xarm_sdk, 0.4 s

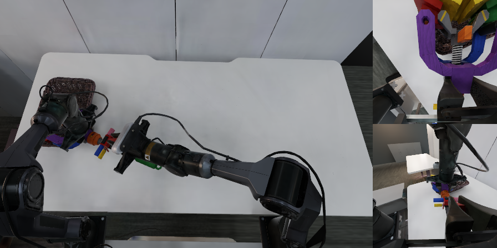R 241 208 236, 37 86 -34, 91 -40 -2, 15. L 295 330 140, 3 7 -100, 91 -42 -1, 36. Camera -9 15 903, 41 -3 -91, -1 -100 3
right.set_servo_cartesian([240.6, 207.8, 235.8, -176.4, -69.8, 62.8])
right.set_gripper_position(133)
left.set_servo_cartesian([294.7, 330.4, 139.9, -179.7, -4.4, 65.2])
left.set_gripper_position(308)

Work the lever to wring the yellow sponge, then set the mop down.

right.set_servo_cartesian([234.8, 199.2, 219.1, -179.9, -79.5, 65.0])
right.set_gripper_position(99)
left.set_servo_cartesian([294.9, 327.3, 139.6, -179.8, -3.7, 64.8])
left.set_gripper_position(2)
